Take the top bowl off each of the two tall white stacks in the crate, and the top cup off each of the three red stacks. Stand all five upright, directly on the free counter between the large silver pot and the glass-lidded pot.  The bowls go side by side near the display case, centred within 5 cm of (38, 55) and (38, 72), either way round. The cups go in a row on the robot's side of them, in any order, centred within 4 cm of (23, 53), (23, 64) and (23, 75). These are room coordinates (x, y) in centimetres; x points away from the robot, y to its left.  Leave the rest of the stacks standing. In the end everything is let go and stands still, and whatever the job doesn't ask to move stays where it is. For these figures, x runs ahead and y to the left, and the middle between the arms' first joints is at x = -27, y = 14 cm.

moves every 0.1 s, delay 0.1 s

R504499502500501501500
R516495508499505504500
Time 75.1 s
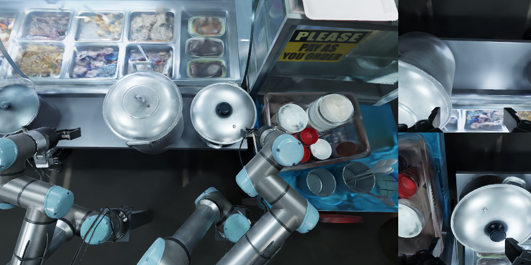C572 R560703320501588547400500501088 L377700318499586550400501498087

R536491518498511508500
R561487528496518514500
R588485537495525519500
R614487542494532523500
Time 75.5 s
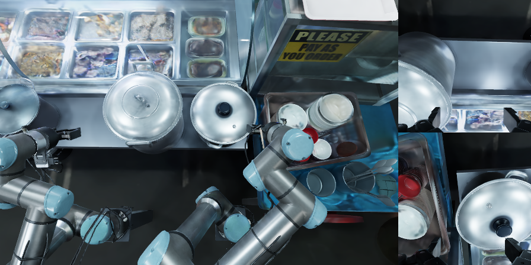C572 R567702324499589546400495508088 L377700318499586550400501498087

R596491534495526519500
R614497533495530522500
R631505529495533524500
R608506521496527520500
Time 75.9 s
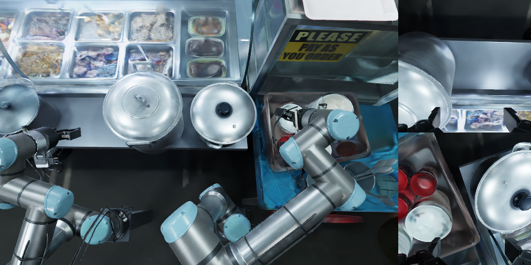C572 R592699333494590542408479532088 L377700318499586550400501498087

R627514517496531522500
R639523510496533524500
R613521506497527519500
R623529499497529521500
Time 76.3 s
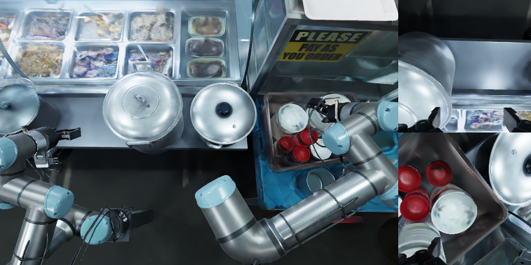C572 R626702339487590541427463558088 L377700318499586550400501498087

R624535492497529521500
R597529491498523517500
R596532487498522516500
R583531485498520514500
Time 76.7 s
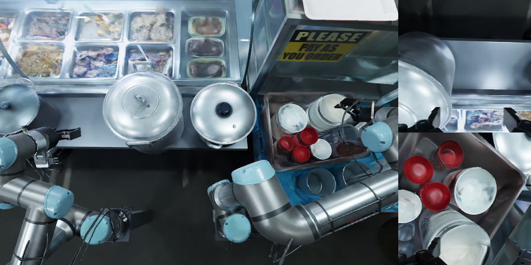C572 R649709338482589542445455571088 L377700318499586550400501498087

R568527487499516512500
R548519490499512508500
R530512493500507505500
R516507496500504503500
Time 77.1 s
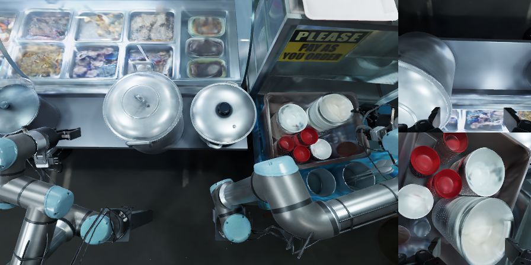C572 R666715335480587544460452578088 L377700318499586550400501498087

R508503498
R504502499
R502501500
hold
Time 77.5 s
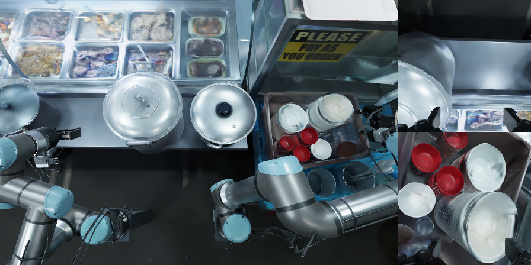C572 R669716334479587545463451579088 L377700318499586550400501498087

hold
hold
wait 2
R499505502500500500460
R497511504500500500460
